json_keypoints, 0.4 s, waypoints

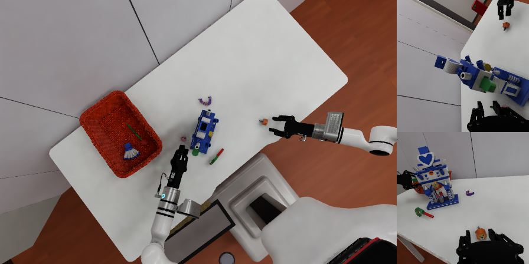R 277 -222 48, 71 52 -47, 50 -85 -17, 43. L 414 123 124, 58 -75 -33, -51 -1 -86, 26. Camera 381 80 825, 8 -6 -100, -61 -79 0
{"right": {"points": [192.1, -284.6, 104.8, 261.6, -195.7, 53.2, 293.2, -248.8, 42.5]}, "left": {"points": [345.0, 212.2, 164.2, 402.4, 122.4, 104.1, 425.9, 122.8, 144.0]}}

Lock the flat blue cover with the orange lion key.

{"right": {"points": [186.1, -297.9, 94.3, 252.4, -212.2, 34.1, 288.4, -262.4, 34.1]}, "left": {"points": [345.1, 212.1, 164.0, 402.0, 122.3, 103.4, 426.4, 122.7, 144.5]}}
